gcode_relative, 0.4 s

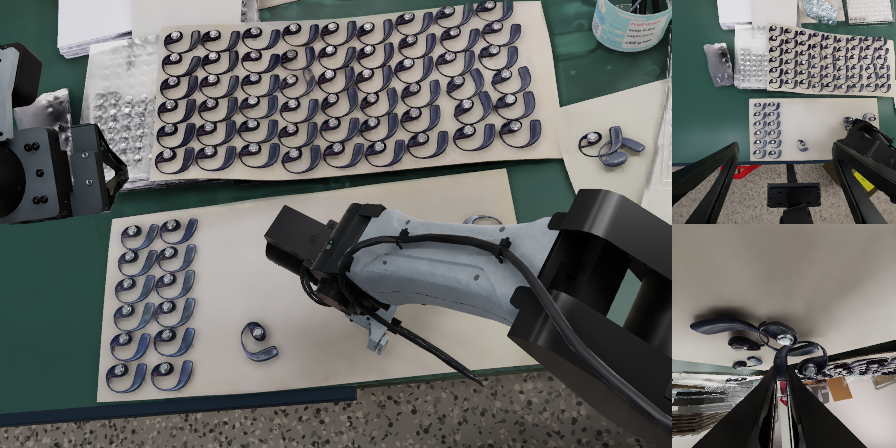R 284 4 40, 52 -28 -81, 54 84 6, 14. L 271 292 311, 47 -2 -88, -1 -100 2, 98. Camera 7 -22 732, 41 16 -90, -4 -98 -20

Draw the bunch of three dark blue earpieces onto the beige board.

T1 G91 G1 X8.9 Y-3.7 Z2.5 A-3.6 B-0.1 C3.7 S9.8
